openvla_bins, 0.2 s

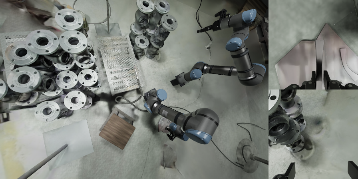R 635 -568 846, -42 -27 86, 85 -44 28, 88. L 427 515 1156, -23 16 96, -69 -73 -4, 17. Camera 1172, 22 -16 -96

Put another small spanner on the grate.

128 128 128 128 128 128 255 119 121 104 128 128 128 0
